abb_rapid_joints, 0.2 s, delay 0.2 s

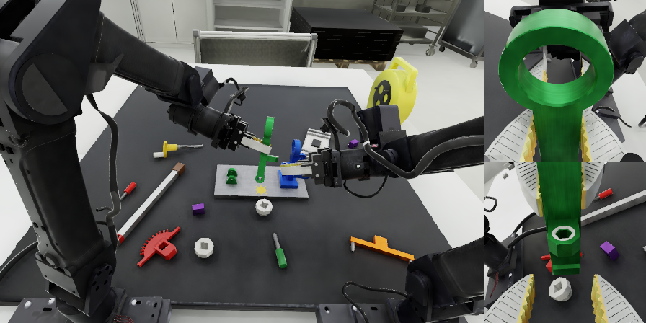R joints 12 78 27 5 -73 -9, 221 -55 181, 3 98 -21, 83 -14 -55, 31. L joints -19 101 64 -39 75 44, 249 -8 213, -29 -92 -25, -86 13 50, 22. Camera -155 38 522, 76 -1 -65, 2 -100 4
T_ROB_R: MoveAbsJ [11.9,78.0,27.4,5.3,-73.0,-9.5], vmax, fine, tool0;
T_ROB_R: g_MoveTo 31.5;
T_ROB_L: MoveAbsJ [-18.8,100.9,64.5,-39.4,74.7,43.8], vmax, fine, tool0;
T_ROB_L: g_MoveTo 21.8;

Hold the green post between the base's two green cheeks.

T_ROB_R: MoveAbsJ [9.6,76.8,30.3,-0.8,-74.7,-15.7], vmax, fine, tool0;
T_ROB_R: g_MoveTo 30.9;
T_ROB_L: g_MoveTo 0.0;
